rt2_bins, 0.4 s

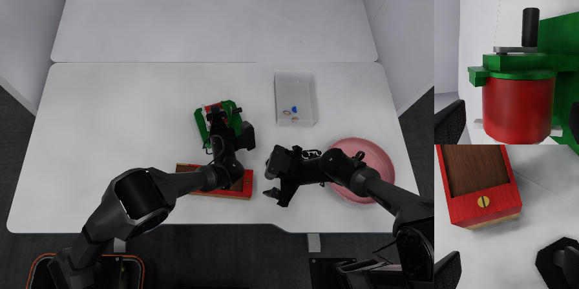R 249 -152 87, 16 47 -87, 94 -33 0, 86. L 419 -3 94, 88 12 -46, -44 -15 -88, 86. Camera -4 -4 876, 41 0 -91, 0 -100 0

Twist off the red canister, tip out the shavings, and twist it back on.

0 128 128 128 128 128 128 35 121 127 132 128 128 128 33
